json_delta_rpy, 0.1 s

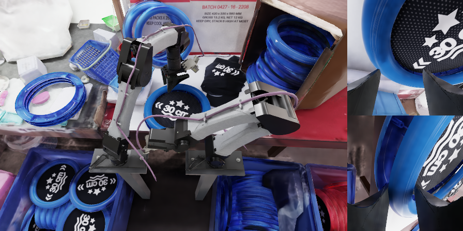R 104 -51 47, 56 17 -81, 78 21 58, 33. L 338 8 75, -20 -4 -98, -91 -35 20, 59. Camera -261 -54 762, 53 4 -84, 3 -100 -3

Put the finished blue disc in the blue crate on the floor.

{"right": {"position": {"x": 0.0, "y": 0.5, "z": 0.0}, "grip": 0.00}, "left": {"position": {"x": 0.4, "y": 0.1, "z": 0.6}}}
